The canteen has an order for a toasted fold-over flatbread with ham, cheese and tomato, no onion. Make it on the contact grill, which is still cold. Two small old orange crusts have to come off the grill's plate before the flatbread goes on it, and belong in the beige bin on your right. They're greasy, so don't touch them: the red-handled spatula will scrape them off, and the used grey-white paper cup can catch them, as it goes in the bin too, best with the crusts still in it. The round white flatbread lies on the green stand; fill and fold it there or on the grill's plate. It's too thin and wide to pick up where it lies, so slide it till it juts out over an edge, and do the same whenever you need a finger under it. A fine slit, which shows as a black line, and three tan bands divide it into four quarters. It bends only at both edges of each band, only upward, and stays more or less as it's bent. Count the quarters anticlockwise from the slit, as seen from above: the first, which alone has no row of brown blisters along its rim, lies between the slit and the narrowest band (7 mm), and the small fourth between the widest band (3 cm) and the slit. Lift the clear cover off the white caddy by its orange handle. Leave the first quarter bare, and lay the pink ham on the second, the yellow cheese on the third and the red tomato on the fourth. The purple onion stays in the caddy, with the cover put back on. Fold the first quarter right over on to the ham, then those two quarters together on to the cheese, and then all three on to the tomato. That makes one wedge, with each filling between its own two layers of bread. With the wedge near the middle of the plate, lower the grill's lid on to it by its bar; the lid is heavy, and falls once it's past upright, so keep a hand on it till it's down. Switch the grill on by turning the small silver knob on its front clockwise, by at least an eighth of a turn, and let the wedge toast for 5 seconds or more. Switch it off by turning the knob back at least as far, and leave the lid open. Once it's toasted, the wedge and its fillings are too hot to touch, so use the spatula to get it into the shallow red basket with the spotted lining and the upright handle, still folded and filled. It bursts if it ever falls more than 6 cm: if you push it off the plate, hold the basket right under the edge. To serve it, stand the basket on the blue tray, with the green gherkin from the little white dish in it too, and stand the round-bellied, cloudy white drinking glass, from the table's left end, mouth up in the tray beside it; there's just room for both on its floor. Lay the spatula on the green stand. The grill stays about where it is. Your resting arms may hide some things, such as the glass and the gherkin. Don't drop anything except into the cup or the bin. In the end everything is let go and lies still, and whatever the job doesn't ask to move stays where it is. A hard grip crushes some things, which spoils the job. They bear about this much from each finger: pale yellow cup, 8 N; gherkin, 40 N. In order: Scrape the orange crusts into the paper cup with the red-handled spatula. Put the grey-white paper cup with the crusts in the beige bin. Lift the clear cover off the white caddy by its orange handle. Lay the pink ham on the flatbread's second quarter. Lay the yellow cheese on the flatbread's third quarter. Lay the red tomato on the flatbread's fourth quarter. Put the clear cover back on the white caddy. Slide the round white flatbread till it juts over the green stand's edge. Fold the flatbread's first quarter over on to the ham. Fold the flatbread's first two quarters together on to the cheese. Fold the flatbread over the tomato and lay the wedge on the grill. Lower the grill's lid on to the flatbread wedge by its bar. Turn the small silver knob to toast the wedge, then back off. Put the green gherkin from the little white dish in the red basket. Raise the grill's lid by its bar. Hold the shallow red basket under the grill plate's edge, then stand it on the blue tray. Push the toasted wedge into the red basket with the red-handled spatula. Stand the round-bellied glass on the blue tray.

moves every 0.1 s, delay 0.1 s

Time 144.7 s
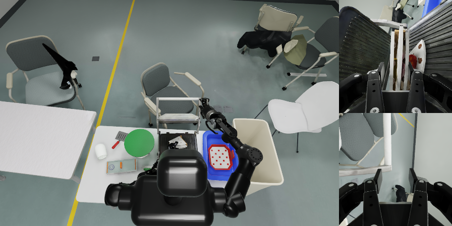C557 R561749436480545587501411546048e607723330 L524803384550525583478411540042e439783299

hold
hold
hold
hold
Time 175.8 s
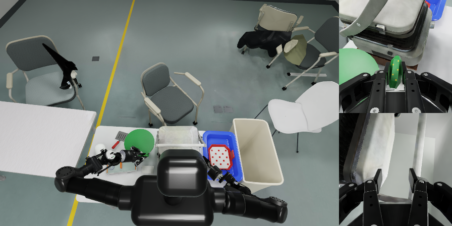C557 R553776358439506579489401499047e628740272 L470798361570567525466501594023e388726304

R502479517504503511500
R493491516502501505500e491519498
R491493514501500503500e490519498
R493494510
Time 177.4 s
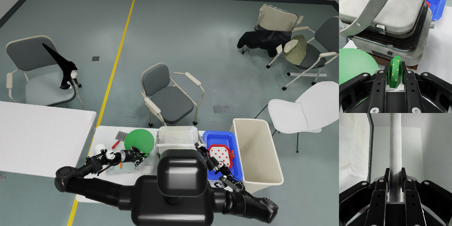C557 R549769370442495581501400495021e623751273 L470798361570567525466501594023e388726304

R499501499500499500480
hold
hold
hold
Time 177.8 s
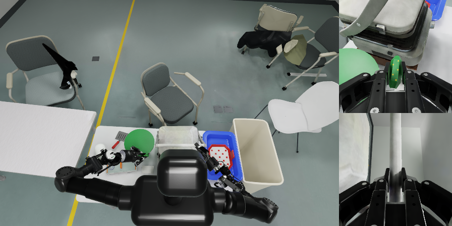C557 R549769370442495581501400494021e623751273 L470798361570567525466501594023e388726304

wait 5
R499500500
R500498502
R500496504
R500494506501500500490
R500491510502501500490
R499488513503501500490
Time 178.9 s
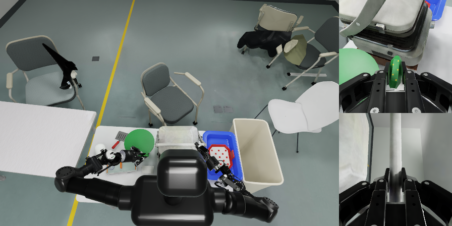C557 R549768372441495581501400494021e623751274 L470798361570567525466501594023e388726304

R499484517
R500482520
R499480525501501500490
R499478529502502500490
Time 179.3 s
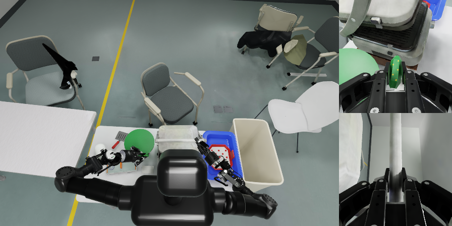C557 R549762379442494581501400493021e622752280 L470798361570567525466501594023e388726304

R499479532
R500480534501502500490
R500485526
R500487527499503500490
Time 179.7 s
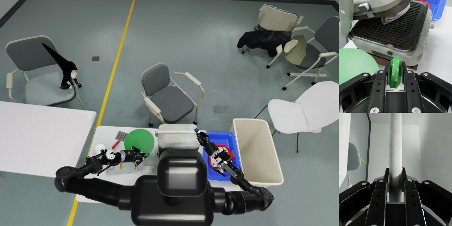C557 R549756391444494582500400493021e620753288 L470798361570567525466501594022e388726304

R500487533497505501490
R500489527498504501490
R500492527497504500490
R499492534496505500490
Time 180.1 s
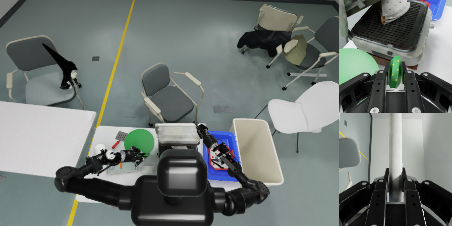C557 R549752402448497586501400498021e617754297 L470798361570567525466501594022e388726304

R499494528497505500490
R499497528496505500490
R499498533494505500490
R499499527495504500490
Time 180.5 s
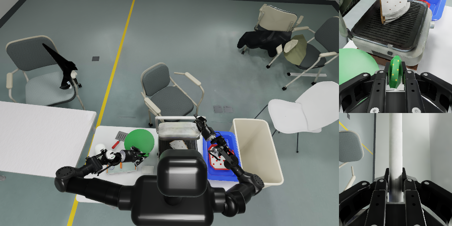C557 R550751415455503589501400504021e612753306 L470798361570567525466501594022e388726304

R498501527495505499490
R498504533493507499490
R498503527494506499490
R497506526494505499490
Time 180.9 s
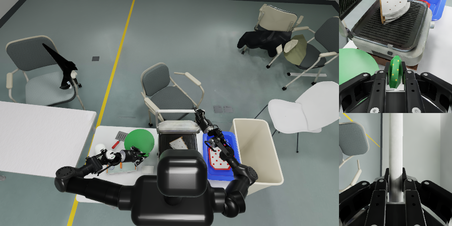C557 R550751426463511592501401512021e606751316 L470798361570567525466501594022e388726304

R497509531493506499490
R497508525494505499490
R497510524492504499490
R496514529490504499490
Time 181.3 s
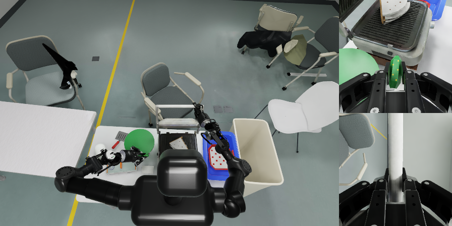C557 R550754438470520593501402522021e598748324 L470798361570567525466501594022e388726304

R496512523492503499490
R496513520492502499490
R496514520492502499490
R496512516493502499490
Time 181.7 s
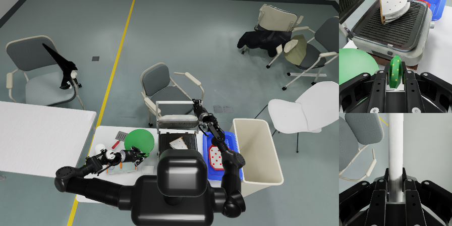C557 R551759448475531592501405532021e590743332 L470798361570567525466501594022e388726304

R496511512494501499490
R496510510495501499490
R496509508495501499490
R496508506496500500490
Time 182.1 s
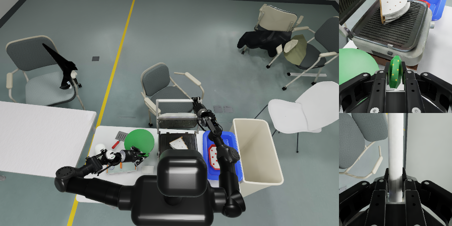C557 R551762453478538590501408539021e583738336 L470798361570567525466501594022e388726304

R496506503
R496506503498500500490
R496507504497500500490
R496507504497500500490
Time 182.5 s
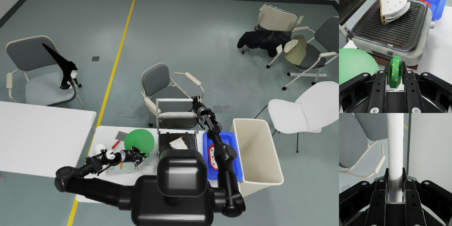C557 R551764455478540589501409541021e578735338 L470798361570567525466501594022e388726304

R496506503497500500490
R496505501
R497505499497500500490
R497504498498500500526
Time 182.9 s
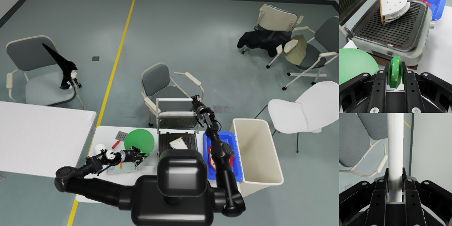C557 R551765456479543588501410544021e574732339 L470798361570567525466501594022e388726304

R497503498499500500526
R497503498499499500521
R499502499499500500505
hold
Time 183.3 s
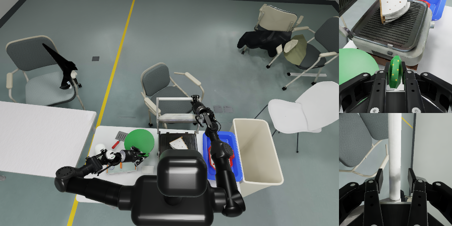C557 R550767456479544587501411545045e574731339 L470798361570567525466501594022e388726304

hold
hold
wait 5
R503488486
R507477472
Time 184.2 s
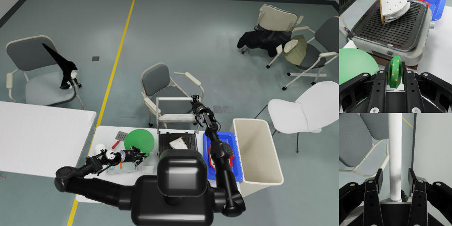C557 R549764454479544587501411545045e579733338 L470798361570567525466501594022e388726304

R517470460e563517482
R521468454e560505480
R527481464501503504494
R532494475500506509495
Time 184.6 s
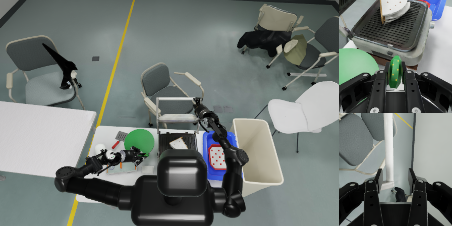C557 R554752438478543588504411545044e597738331 L470798361570567525466501594022e388726304

R531502481499506509500
R530505482499506510500e529503479
R533511482498508513500e528505476
R530510488499507508500
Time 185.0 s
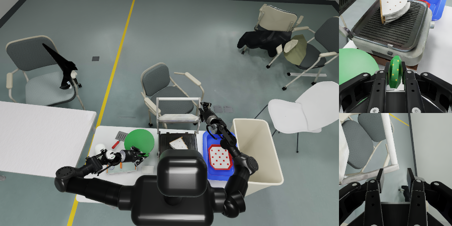C557 R565754430479540589524414545041e607742322 L470798361570567525466501594022e388726304

R523515487499505510500
R521520482498505514500
R519521485497505510500
R512524486498504508500e508511481
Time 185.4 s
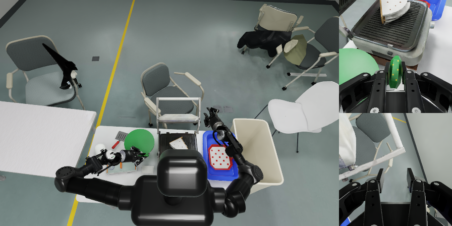C557 R572760424479539590541420544041e612747313 L470798361570567525466501594022e388726304

R508528484498503510500e506514478
R508535482496503510500
R505535483497503509500
R500536483497502508500
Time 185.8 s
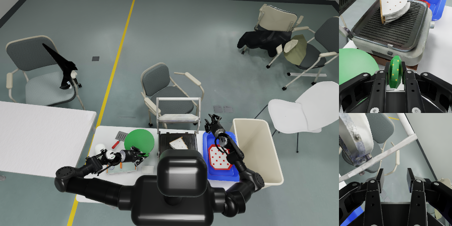C557 R574772417477538590553428544041e613753305 L470798361570567525466501594022e388726304

R499536484496501509500
R500524490497501506500
R503525489497502504500
R502528486498502506500
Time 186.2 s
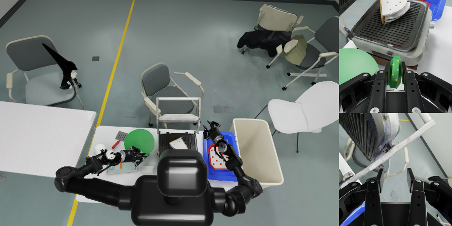C557 R574782412475539589560435546041e612759298 L470798361570567525466501594022e388726304

R503536483496502507500
R503525489497502504500
R507522488498503504500
R510526484497504506500
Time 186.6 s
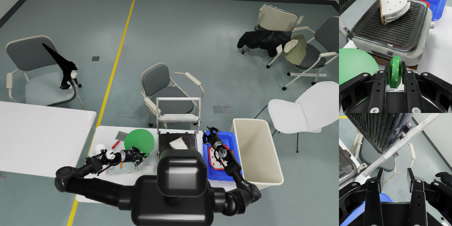C557 R574793407473539588567441546041e610762292 L470798361570567525466501594022e388726304

R513534480495504506500
R509521487498503503500
R515518487498504503500
R521518484497506505500
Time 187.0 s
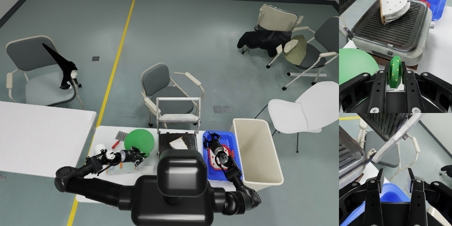C557 R578802401475540588573448545041e610764286 L470798361570567525466501594022e388726304

R527524480496507505500
R518515487498504503500
R522512487498505503500
R529510485498507504500
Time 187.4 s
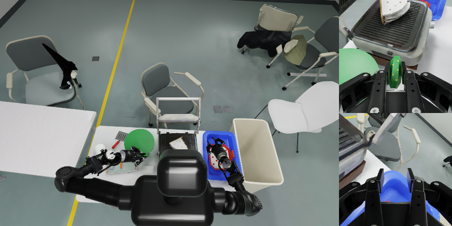C557 R585808395478542588579455541041e610764280 L470798361570567525466501594022e388726304

R535514481497508504500
R523509487498505503500
R524508488498505502500
R530507486499507504500
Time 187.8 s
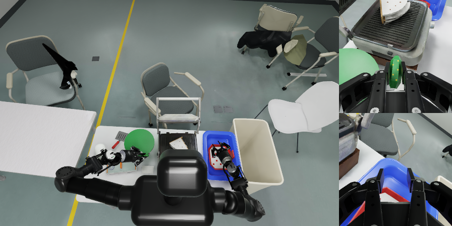C557 R595812389483543589585461535041e611763274 L470798361570567525466501594022e388726304

R536509483498508504500
R524507488498505502500
R524506489499506503500
R530506486499508505500
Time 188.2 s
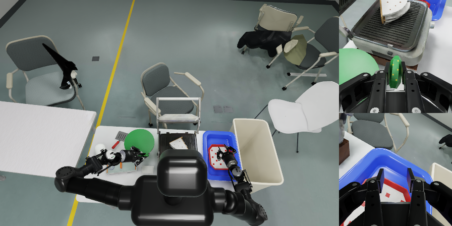C557 R606814384489543590591467527041e612762270 L470798361570567525466501594022e388726304

R536509483498508505500
R524505489498505503500
R524508489498506504500
R529510486499508507500
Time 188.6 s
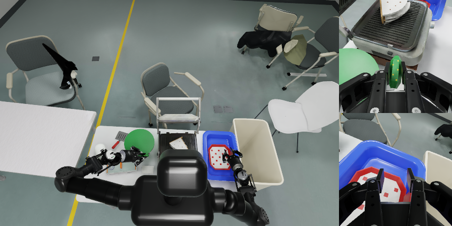C557 R617816379494544590595475519041e612761266 L470798361570567525466501594022e388726304

R535514483498510507500
R520510489499506504500
R513514491499505505500
R513519490499506508500
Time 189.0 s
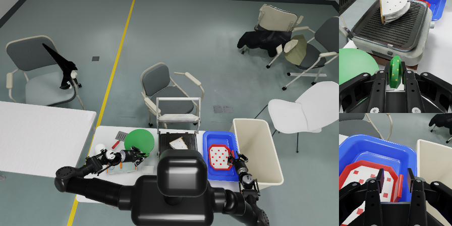C557 R626821374499545589598484509041e611762265 L470798361570567525466501594022e388726304

R514520491499507508500
R510514494499505506500
R505512496500503504500
R503511497500503504500
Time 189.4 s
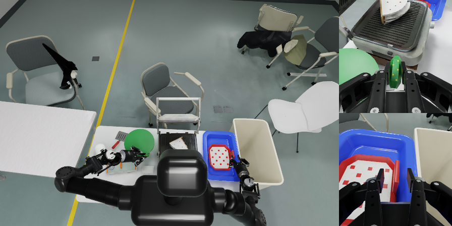C557 R630827371501546589600493502041e609764266 L470798361570567525466501594022e388726304

R501511497499503504500
R501508498500502503500
R502507499
R502507499500501502500
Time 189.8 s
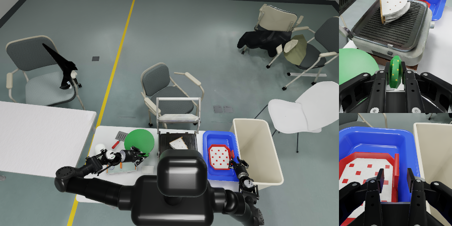C557 R630831370502546589600498499041e608765268 L470798361570567525466501594022e388726304

R501506498500502502500
R501506498500502502500
R502504499
hold
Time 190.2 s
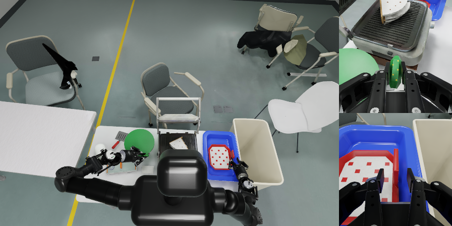C557 R630834369502546589600500497041e607766269 L470798361570567525466501594022e388726304

hold
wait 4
R500503506
R500507513
R498508516
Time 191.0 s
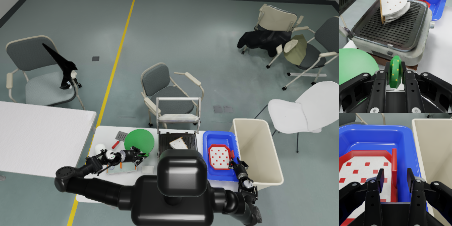C557 R631835372502546589600500497041e607767272 L470798361570567525466501594022e388726304

R499506514
R499505510
R499503506
R499503505
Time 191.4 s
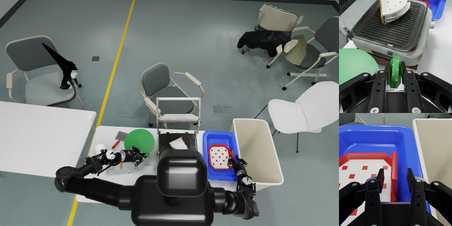C557 R631837376502546589600501497041e606768278 L470798361570567525466501594022e388726304

R499503505
R499503506
R499504507
R499504507
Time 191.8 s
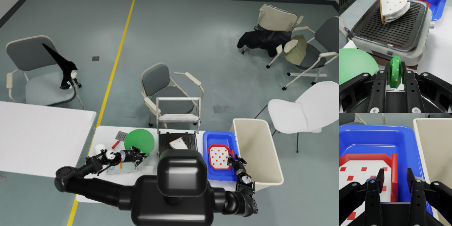C557 R631838378503546589600500497041e605768281 L470798361570567525466501594022e388726304

R499502504
R499501501499500500460
R499501500499499500460
R500501499500500500474
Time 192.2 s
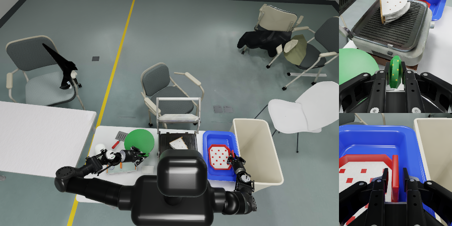C557 R630839380502546589600501497011e605768284 L470798361570567525466501594022e388726304

R501501499500500500490
R501501499500500500490
R501501499499500500490
hold
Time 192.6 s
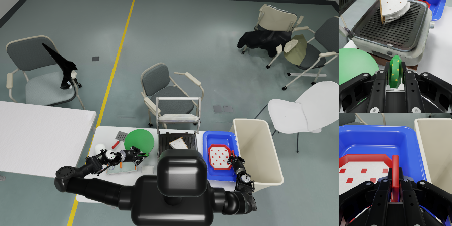C557 R630839380502546589600501497011e605768284 L470798361570567525466501594022e388726304

hold
hold
hold
R501485499
R501470499
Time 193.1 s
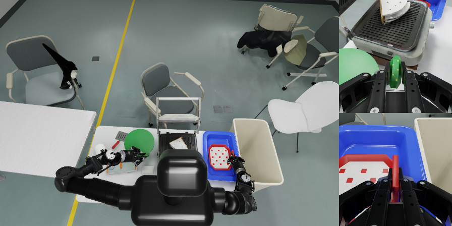C557 R630838379502548588600501497011e606767281 L470798361570567525466501594022e388726304

R502466502
R498467503
R494465503501499500490
R492461504502498499490
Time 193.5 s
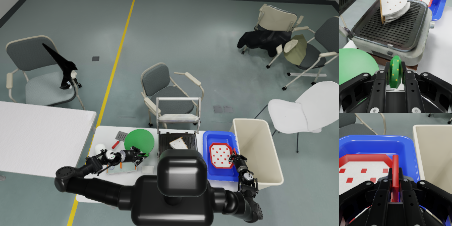C557 R629824379501548588600501498011e609765273 L470798361570567525466501594022e388726304

R495473503
R492473504501498500490 L510498503
R489468504501498501490 L519496506500499501500
R488461506502497500490 L526493508500498500500
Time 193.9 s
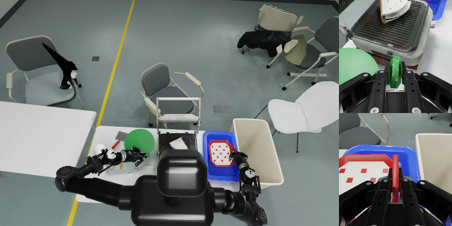C557 R626813380499547588600501500011e612762268 L472798362569568526464501593022e388728306

R491474503 L520495506
R490473504501498499490 L524495507
R486469504501498500490 L530494509501499499500
R483462507502497500490 L537492509501499499500
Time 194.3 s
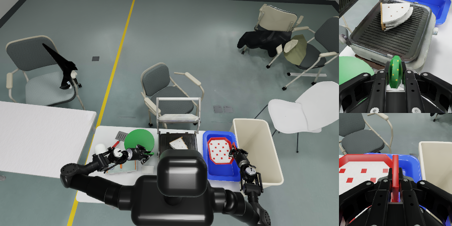C557 R621802381497547588600501503011e614760266 L482797365568568527462501592022e391732311

R488475504 L527494505
R484478504502496499490 L528494505
R476477504501495500490 L531497507
R471472506501495500490 L537496507
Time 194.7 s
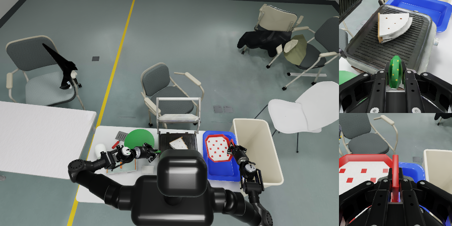C557 R614793382492548587600501508011e616758266 L493796367567568528461501592022e396738319

R480479506502496500490e509492505 L527496505e515502522
R477485506502495500490e509491506 L527498503e516498523
R471489505501494499490 L531498507502502500500
R462486506502493500490 L538499504501503500500
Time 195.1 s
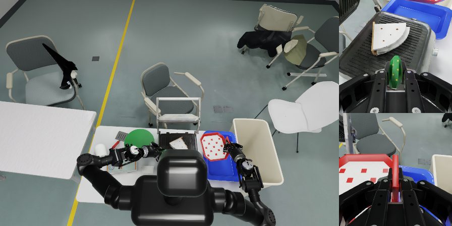C557 R604788384487548587599501515011e618756268 L505796368568568527462501593022e404741327

R474489505501495500490 L527499502
R473493505501495501490e506495510 L527497499500502499500e519495520
R467495505502494501490e506495513 L530496501e523491524
R463494505502492500490 L536490504502502500500
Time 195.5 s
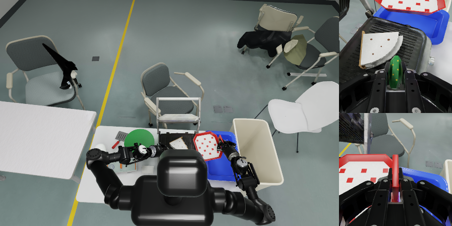C557 R591787386480548586597501522011e618756272 L516796368568568525464502593022e412743335

R474494505501495500490 L527493501
R473495505501495500490 L526492498
R466495505502494500490e501499517 L528488498e525487519
R460495506502493501490e502498520 L534485496e529482521
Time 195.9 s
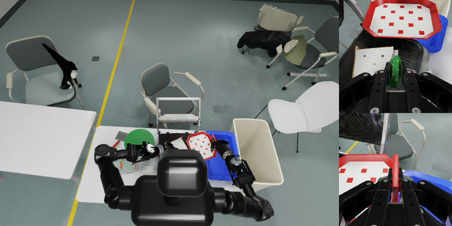C557 R579787387473548584595501530011e618757276 L527793366568569524465502593022e422742341

R474494505502495500490 L524486501
R474493505502495501490 L519489499
R468495505501494501490 L517491499e517485510
R466495505501494501490e498499521 L518490499e518480511
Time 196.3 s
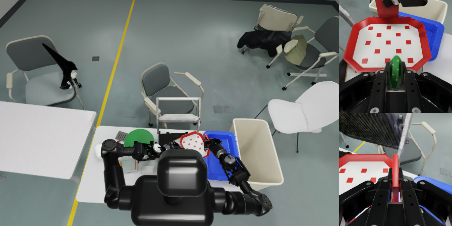C557 R568787388466548581593501538011e618757282 L536789365569568524465502594022e430737346

R472495505502495500490e501496519 L515489501
R486494504502497500490 L508493501
R489494504501498500490 L503498500
R486495503501498500490 Le503484503
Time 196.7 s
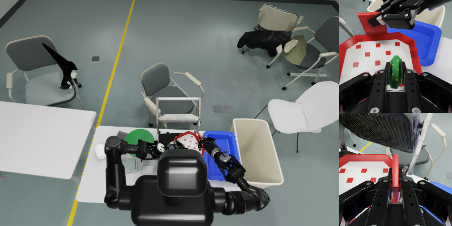C557 R560787389463548580591500542011e618756288 L539786365569568525466501594022e434732348

R484495503501497501490e501495512 Le504481504
R487496503e504492512 L500495503
R492495504502498500490 L500498501
R492495503
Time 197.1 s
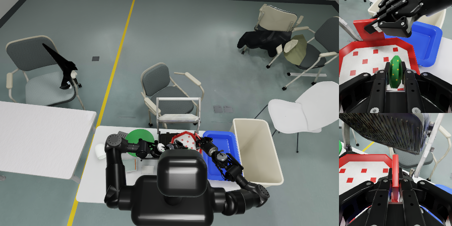C557 R555787390460547578589501545011e618755291 L539786365569568525465500594022e435729349

R493495502
R492495502e502494508 Le503487502
R491495502501498500490e503492509 Le503487502
R494494503 L501497502
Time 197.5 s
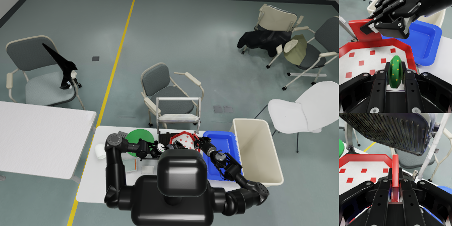C557 R553787390459548578589501546011e618754293 L539786365569568525465500594022e435727349

R496495502
R497497501
R497496501
R497496501
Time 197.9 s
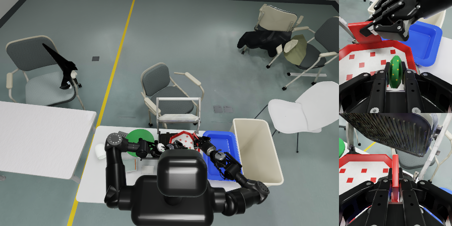C557 R553787390459548578588500547011e618754294 L539786365569568525465500594022e435726349

R498495501
R498495501
R498496502
R499498501
